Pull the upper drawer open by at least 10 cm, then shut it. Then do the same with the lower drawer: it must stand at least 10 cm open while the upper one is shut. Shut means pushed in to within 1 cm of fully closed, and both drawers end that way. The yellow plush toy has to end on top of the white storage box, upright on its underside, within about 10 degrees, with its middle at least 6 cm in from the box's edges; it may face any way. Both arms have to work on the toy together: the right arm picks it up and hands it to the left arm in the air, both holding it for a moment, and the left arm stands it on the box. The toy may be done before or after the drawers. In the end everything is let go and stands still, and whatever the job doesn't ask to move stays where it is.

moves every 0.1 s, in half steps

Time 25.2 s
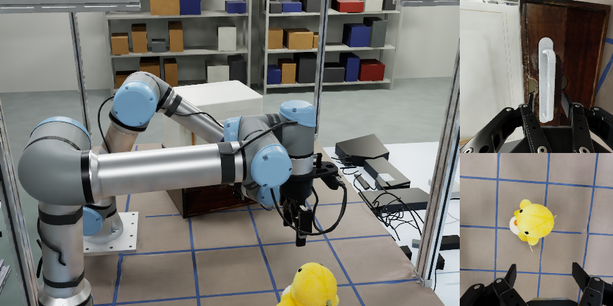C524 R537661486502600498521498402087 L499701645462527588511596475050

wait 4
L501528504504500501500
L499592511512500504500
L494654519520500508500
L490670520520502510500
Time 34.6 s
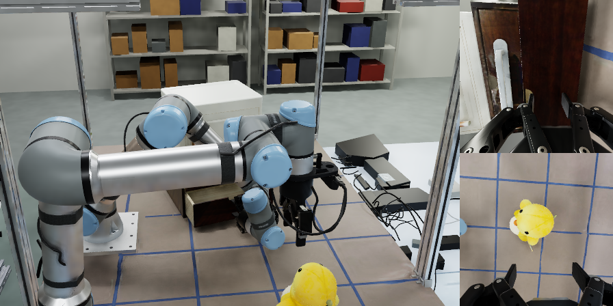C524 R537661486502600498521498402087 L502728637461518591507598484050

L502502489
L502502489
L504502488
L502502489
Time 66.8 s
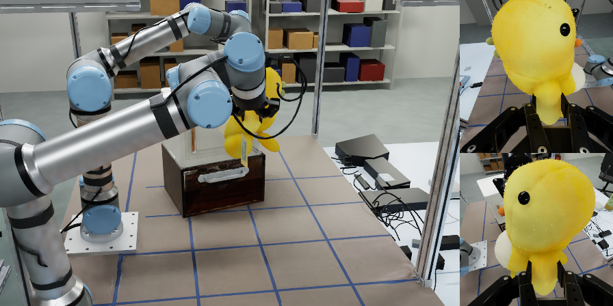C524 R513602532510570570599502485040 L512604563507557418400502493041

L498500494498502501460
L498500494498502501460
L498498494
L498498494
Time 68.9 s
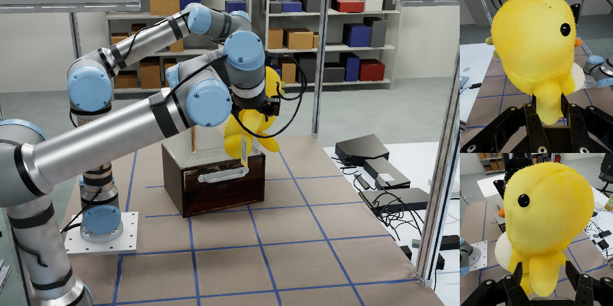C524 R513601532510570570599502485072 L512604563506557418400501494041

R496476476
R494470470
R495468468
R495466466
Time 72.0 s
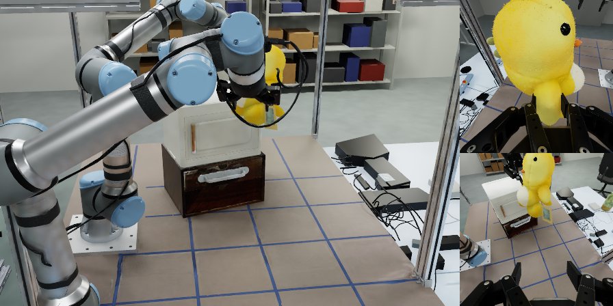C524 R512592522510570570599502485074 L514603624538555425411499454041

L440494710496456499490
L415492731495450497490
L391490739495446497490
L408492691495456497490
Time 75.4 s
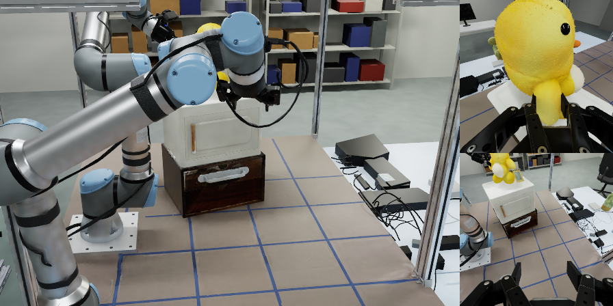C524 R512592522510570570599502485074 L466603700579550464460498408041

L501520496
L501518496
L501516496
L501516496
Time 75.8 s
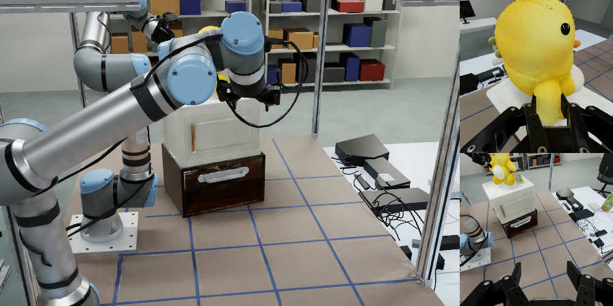C524 R512592522510570570599502485074 L466605700578551465460498408041

L503514495501500502490
L503512495
L503512495
L501510496
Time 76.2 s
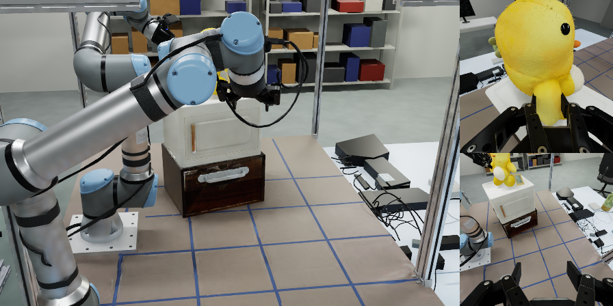C524 R512592522510570570599502485074 L466607700578551465460498408041

L501508496
L501508496
L501508496
L501508496
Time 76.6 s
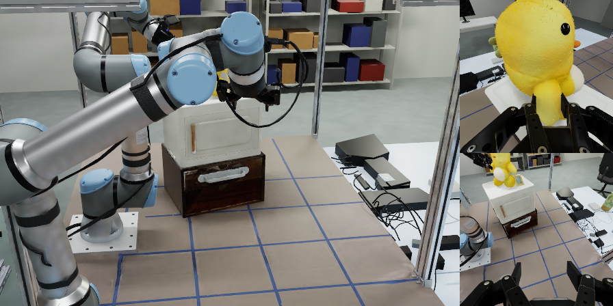C524 R512592522510570570599502485074 L466608700578552465460498408041

L501508496
L501510496
L501510496
L501510497
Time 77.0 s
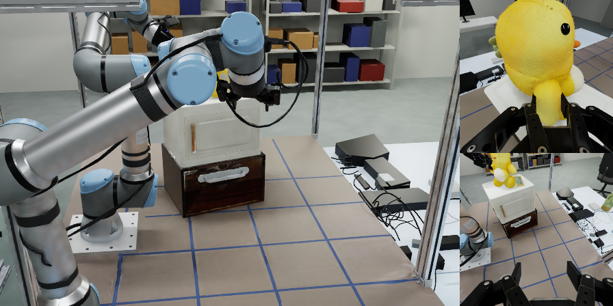C524 R512592522510570570599502485074 L466609700578552465460498408041

L501508497
L501508497
L501506497
L501504496
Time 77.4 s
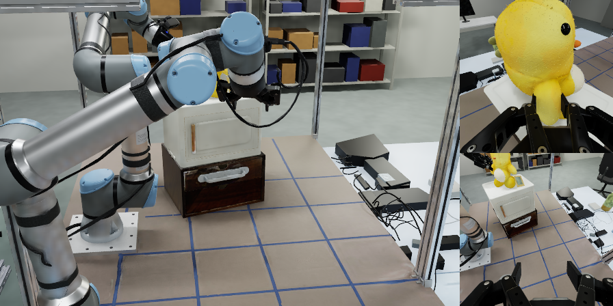C524 R512592522510570570599502485074 L466610700578552465460498408041

L501502496
L501502496
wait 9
L499500498501502502535
L497500499501502502535
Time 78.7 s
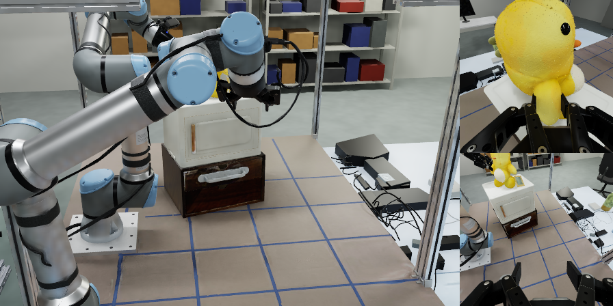C524 R512592522510570570599502485074 L466610700578552465460498408041

L497500499501502502535
L497500499501502502535
L499500498499500503533
L499500498500500500517
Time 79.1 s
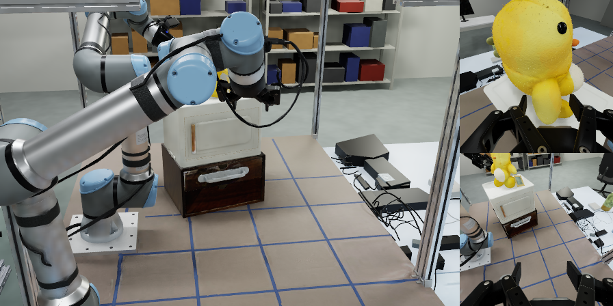C524 R512592522510570570599502485074 L466610700578552465460498408074

L492494501
L485486505
L478480510
L471476514
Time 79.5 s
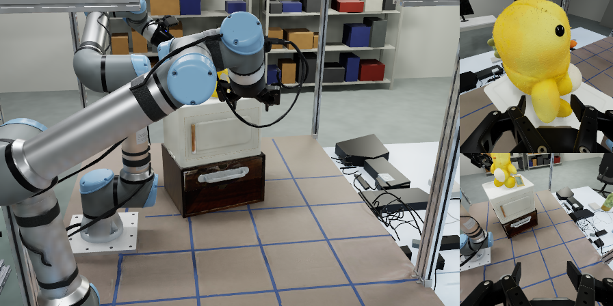C524 R512592522510570570599502485074 L464608700578552465460498408075

L467474515
L465472516
L465472516
L465472516
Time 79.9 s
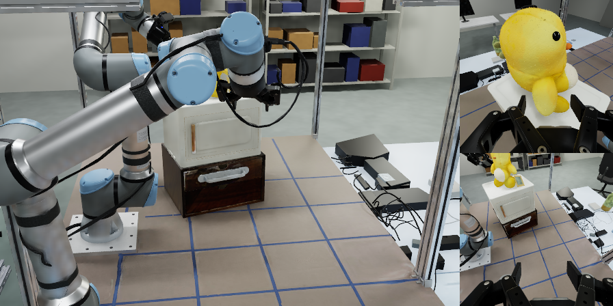C524 R512592522510570570599502485074 L460605702578552465460498408075

L465472516
L465472516
L465472516
L465472516
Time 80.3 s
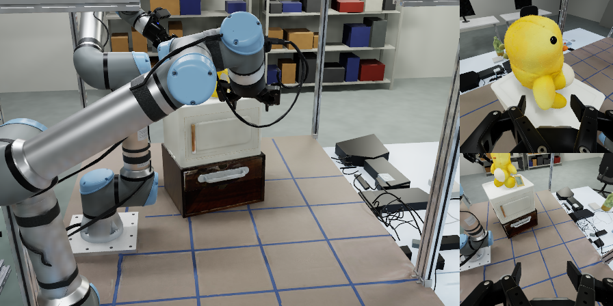C524 R512592522510570570599502485074 L456602704578552465460498408075

L465472516
L465472516
L475478513
L482484508
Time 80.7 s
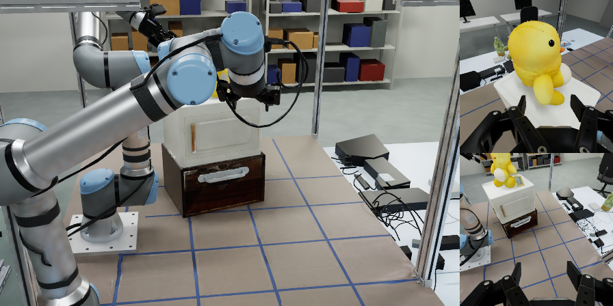C524 R512592522510570570599502485074 L453598705578552465460498408075

L489492506
L493496504
L497498503
hold
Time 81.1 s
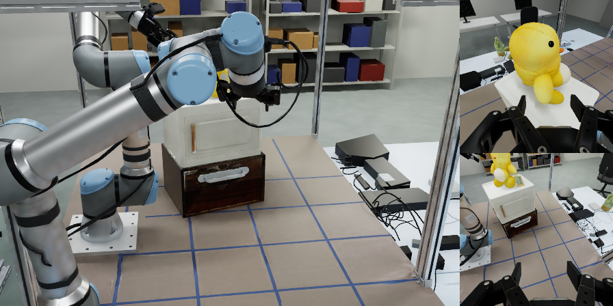C524 R512592522510570570599502485074 L452598706578552465460498408075

hold
hold
hold
hold
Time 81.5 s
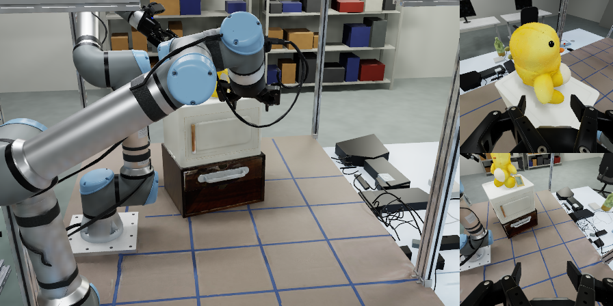C524 R512592522510570570599502485074 L452598706578552465460498408075

hold
hold
hold
hold
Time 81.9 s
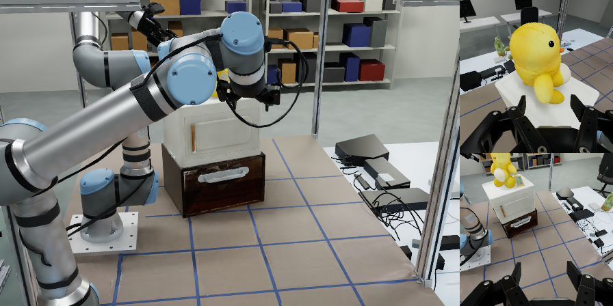C524 R512592522510570570599502485074 L452597706578552465460498408075

hold
hold
hold
hold
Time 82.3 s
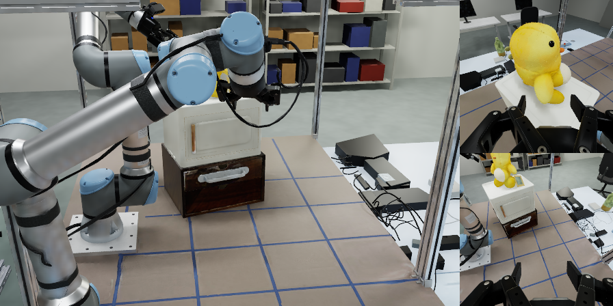C524 R512592522510570570599502485074 L452598706578552465460498408075

done
